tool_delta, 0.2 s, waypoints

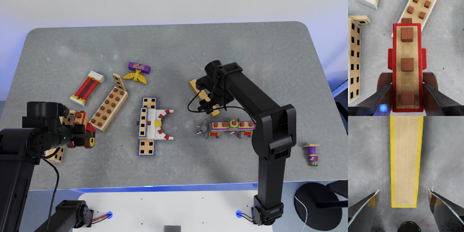R 163 813 398, -1 100 0, 86 0 51, 55. L -308 650 231, 1 91 41, 100 0 -2, 31. Camera 847, 0 91 41, 100 0 0

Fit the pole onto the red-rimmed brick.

R500500510499501499499 L500500500501501500469
